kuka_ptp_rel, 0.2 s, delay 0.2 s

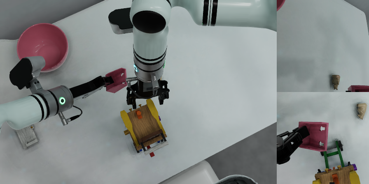R joints 84 86 -144 -64 105 83 72, 301 -58 204, -21 10 -97, -31 -95 -3, 56. L joints -61 -88 167 47 -172 -42 -331, 403 -1 143, 10 -76 -65, -13 -65 75, 5. Camera 171 35 949, 21 -11 -97, -47 -88 0

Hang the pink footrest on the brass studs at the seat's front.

R: PTP_REL {A1 -2.12, A2 -1.86, A3 0.48, A4 -2.40, A5 0.05, A6 -2.93, A7 6.66}
R: GRIP(57.1)
L: PTP_REL {A1 -0.06, A2 0.01, A3 -0.03, A4 -0.08, A5 0.03, A6 -0.11, A7 -0.07}
L: GRIP(0.0)
